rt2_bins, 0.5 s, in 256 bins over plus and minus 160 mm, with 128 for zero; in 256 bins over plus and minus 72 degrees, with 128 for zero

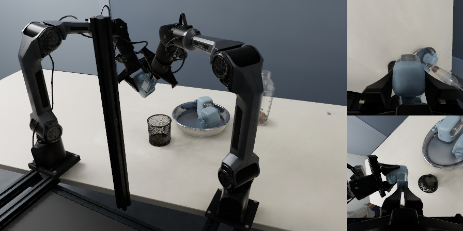R 280 48 248, 42 50 -76, -20 -77 -61, 3. L 328 117 196, 25 -29 -93, 78 -51 36, 60. Camera -594 -331 649, 82 28 -50, 33 -94 0

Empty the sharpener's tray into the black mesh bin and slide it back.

0 125 131 119 132 119 124 255 127 128 128 128 128 128 207
